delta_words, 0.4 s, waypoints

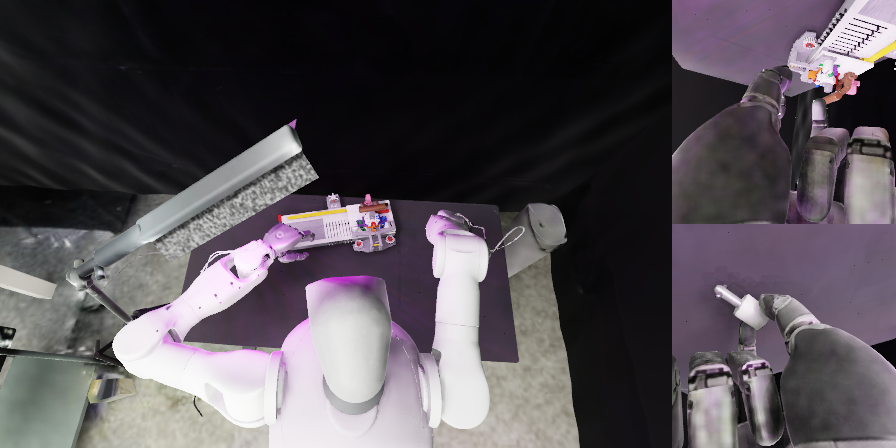R 412 1263 510, 4 99 -15, -90 -3 -44, 18, tips -42 -82 196, -42 -109 197, -26 -79 97, -5 -80 91, 14 -85 82. L -98 1108 408, 45 88 11, 31 -27 91, 37, tips -44 79 194, -44 126 194, -22 83 95, -3 85 90, 15 90 78. Camera 1301, -1 91 40, 100 1 0

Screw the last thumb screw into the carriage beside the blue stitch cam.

R left 68 up 57 away 13 tipaway 20 ccw 7 tipleft 16 close 18r500500500 L right 0 open 1t500500500i500499500m500500500
